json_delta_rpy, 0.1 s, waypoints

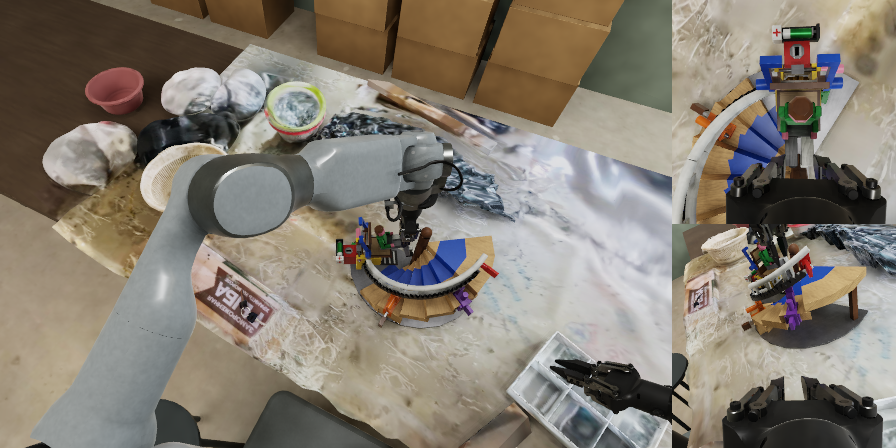R 471 -341 171, 16 77 -62, 88 -40 -27, 21. L 620 21 140, 1 -3 -100, 91 42 0, 32. Camera 135 -39 949, 47 23 -85, 44 -90 0

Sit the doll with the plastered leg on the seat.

{"right": {"position": {"x": -1.0, "y": -1.0, "z": -1.5}, "rotation": {"roll": -0.3, "pitch": -0.3, "yaw": -0.6}, "grip": 0.25}, "left": {"position": {"x": 0.7, "y": 1.6, "z": -1.8}, "rotation": {"roll": 0.1, "pitch": -0.3, "yaw": 0.1}, "grip": 0.32}}
